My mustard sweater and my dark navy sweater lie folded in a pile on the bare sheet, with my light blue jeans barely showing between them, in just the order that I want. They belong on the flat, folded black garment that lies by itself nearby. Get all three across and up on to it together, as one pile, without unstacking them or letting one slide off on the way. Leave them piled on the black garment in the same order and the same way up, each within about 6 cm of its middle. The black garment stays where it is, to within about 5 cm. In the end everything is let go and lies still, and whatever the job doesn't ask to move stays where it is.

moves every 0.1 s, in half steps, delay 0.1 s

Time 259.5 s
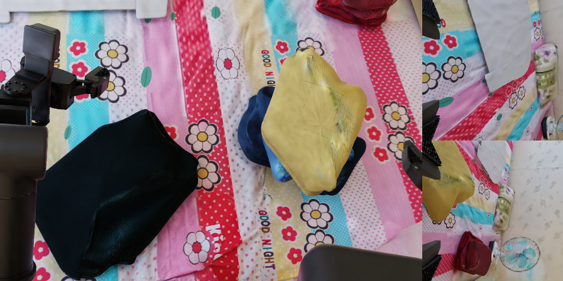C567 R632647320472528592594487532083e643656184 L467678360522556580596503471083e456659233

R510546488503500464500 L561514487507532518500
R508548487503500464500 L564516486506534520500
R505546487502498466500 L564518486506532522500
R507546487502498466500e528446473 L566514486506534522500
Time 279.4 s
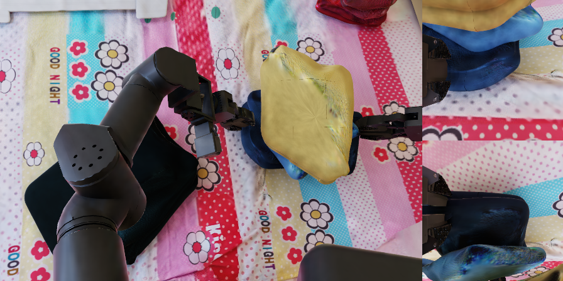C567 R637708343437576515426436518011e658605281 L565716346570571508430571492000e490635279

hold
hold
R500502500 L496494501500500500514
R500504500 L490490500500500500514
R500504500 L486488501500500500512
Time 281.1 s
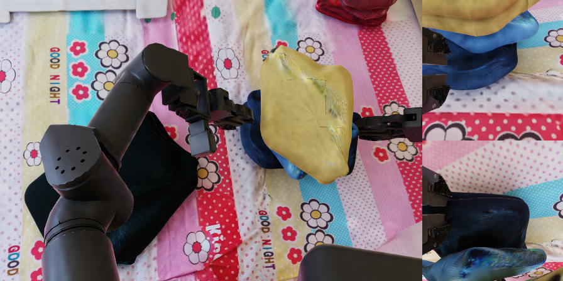C567 R637709343437576515426435518011e657606281 L562712345570571508430571493013e486635279

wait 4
L506504501
L512508502
L518512499498500500500
L516514499
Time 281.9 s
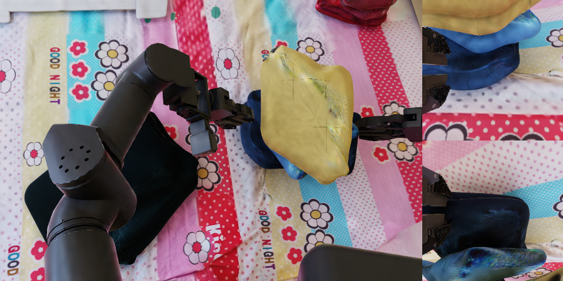C567 R637709343437576515426435518011e657606281 L563714346570571508430571492013e488635279

L513514498
L511512498
L510510500
L510508500
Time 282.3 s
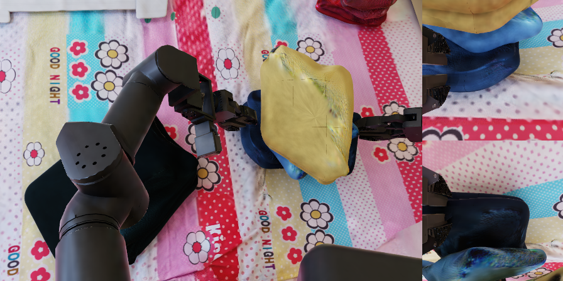C567 R637709343437576515426435518011e657606281 L565716346570570508430571492013e492634280

L510510500e512498502
L511508498
L509506498e502502498
R496500499498500500492 L507504495
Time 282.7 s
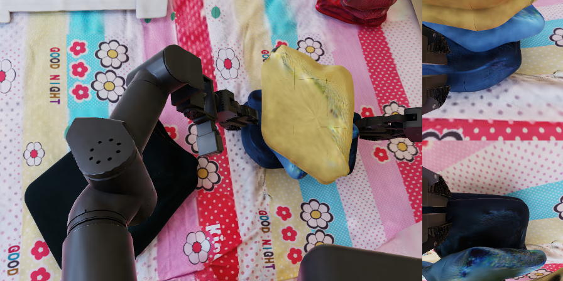C567 R638709343438577515425436518010e657606281 L566717347570571508430571492015e495633281

R496500499498500500492 L507504495e494506497
R496500499500498500492 L507504495
L505504495e494506497
L507504495e494508497
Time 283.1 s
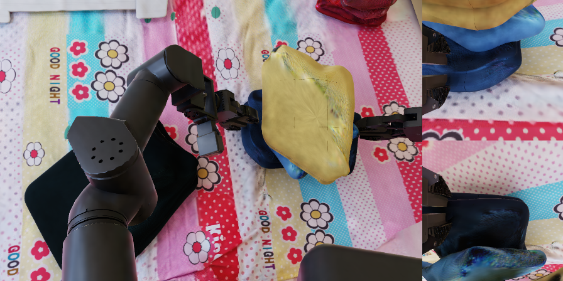C567 R638709343438577515425436518010e657606281 L566717347570571508430571492015e495633281

L507504495
L507502495e493508497
L507502495e493508497
L507504495e493508497
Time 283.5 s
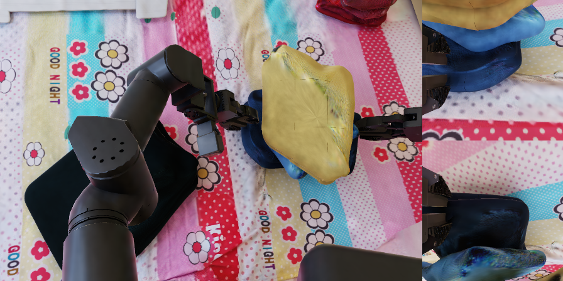C567 R638710343438577515425436518010e657606281 L566717347570571508430571492015e495633281

L505504495e493508497
L505504495e493508495
L507502495e493508495
L507504495e493508497
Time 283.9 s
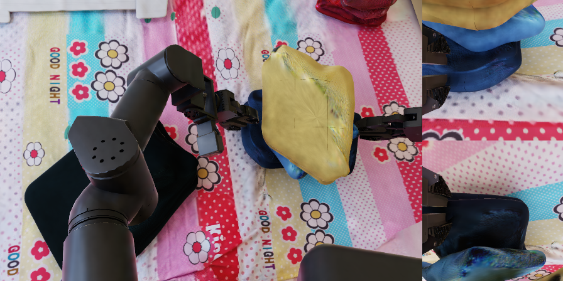C567 R638710343438577515425436517010e657606281 L566717347570571508430571492015e495633281

L507504495e493508497
L505504495500500500486e493508497
L505504495500500500486e491508496
L507504493498500498489
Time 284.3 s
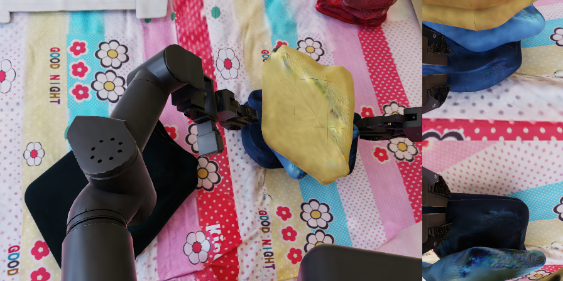C567 R638710343438577515425436517010e657606281 L566717347570571508430571492012e494633281

L507504493498500500490
L507504493500500500490
L507504493500502500490
L507504493e506502499
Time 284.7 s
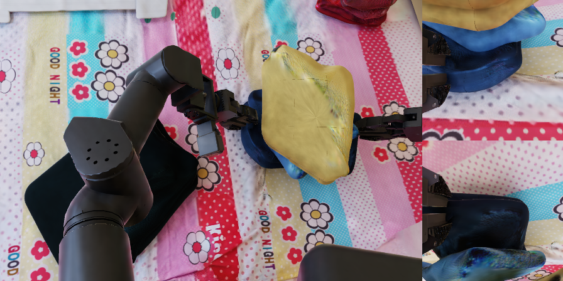C567 R638710343438577515425436517010e657606281 L566717347570571509430571491011e494633281

L507504493
L507504493
L507504493
L507504493
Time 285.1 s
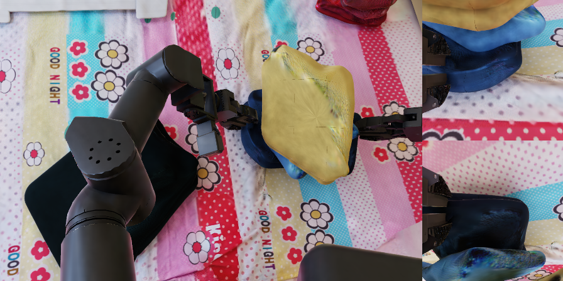C567 R638710343438577515425436517010e657606281 L566717347570571508430571492011e494633281

L507504493
L507504493
L507504493
L507504493
L507504493
L507504493
L507504493
L507504493
R498498500500500502514 L507504493
R498498500500500502507 L507504493
L507504493
L507504493
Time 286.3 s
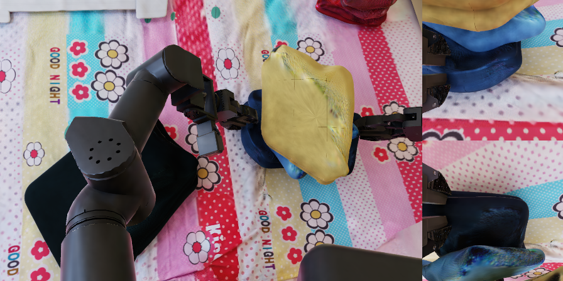C567 R637709343437576514426435517017e657607282 L566717347570571508430571492011e494633281

L507504493
L507504493
R498504500 L507504493
R492506500 L507504493
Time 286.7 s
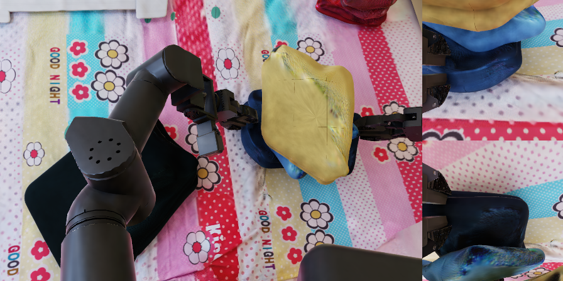C567 R637709343437576515426436517017e657607282 L566716347570571508430571492011e494633281

R494504499 L507504493
R494502499 L507504493
R496500499 L507504493
L507504493
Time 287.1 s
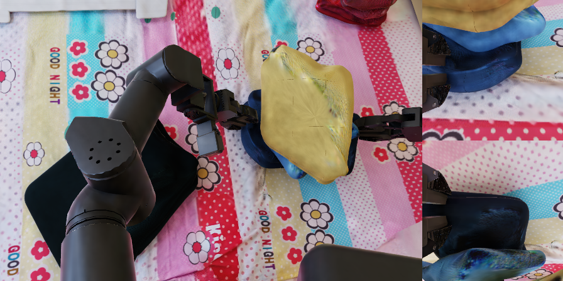C567 R637710343438577515425436518017e657607282 L566716347570571508430571492011e494633281

L507504493
L507504493
L507504493
L507504493
L507504493
L507504493
L507504493
L507504493
L507504493
R496500499500500500484 L507504493
R496500499500500500484 L507504493
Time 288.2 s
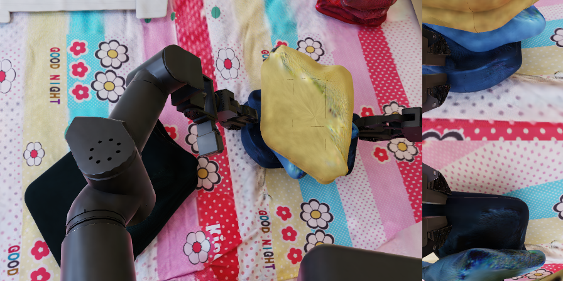C567 R637710343438577514425436518013e657607282 L566716347570571508430571492011e494633281

R496498501500500502488 L507504493
R502498502500500500489 L507504493
R502500500500500498489 L507504493
L507504493
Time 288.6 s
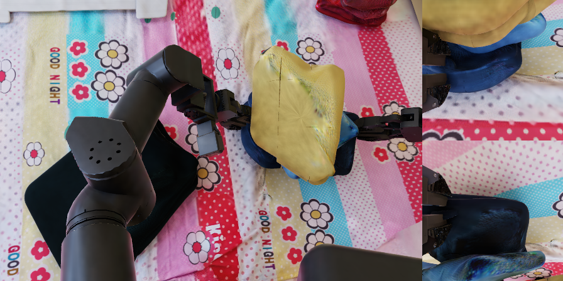C567 R636710343438577514425436518012e657607282 L566716347570571508430571492011e494633281

L507504493
L507504493
L507504493
L507504493
L507504493
L507504493
L507504493
L507504493
L507504493
L507504493
L507504493
L507504493
L507504493
L507504493
L505500493
L503496494
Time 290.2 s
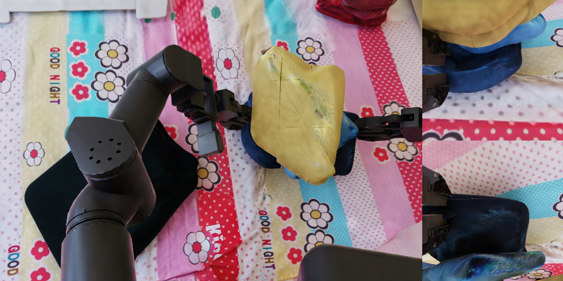C567 R636710343438577514425436518012e657606281 L566716347570571508429570492011e494633281

R502498500 L501484496
R502496500 L498472498
R504494503 L500464500
R506496501 L504460503500498498490
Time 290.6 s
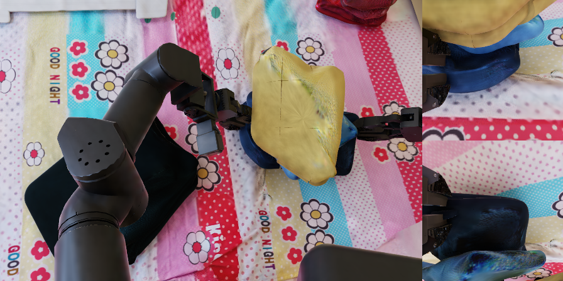C567 R636709343437577514425436518012e657606281 L564714346568573507428569492011e490634280

R506496501 L507464503500498500490
R506496501 L509466504
R506498499 L511468504500500498491
R507500497 L514468503
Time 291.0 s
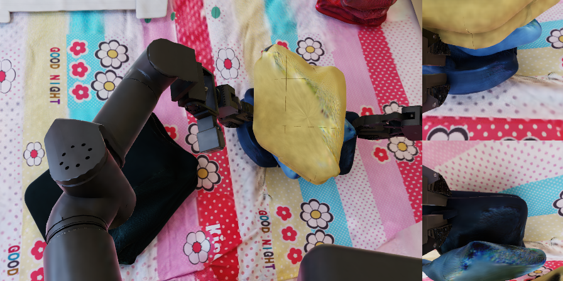C567 R636708344437576515426435517013e657606281 L563710346566575507426566491011e486634279

R507500497 L516468503500500498490
R507500497 L515472505e493486505
R505500497 L513472505500500498491e493486505
R503498496 L511472504
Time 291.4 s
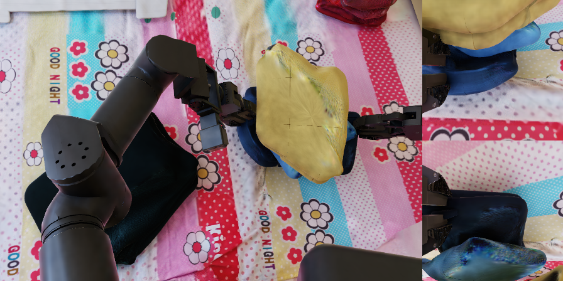C567 R636708344437577515425436517013e657605281 L563708346564576507424564491011e485633280

R502500498 L513476505
L513482505
L513482505
L511482504
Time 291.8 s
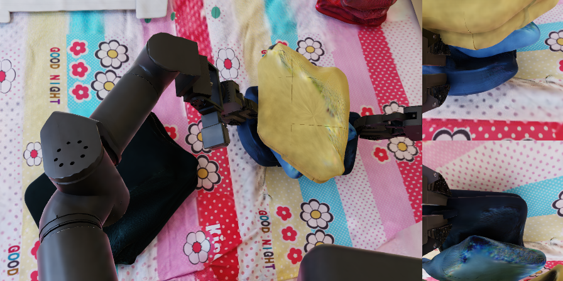C567 R636708343438577515425436518013e658605281 L563707346564577507424564491011e485632280

L511482504
L511484504
L509486504
L510490502
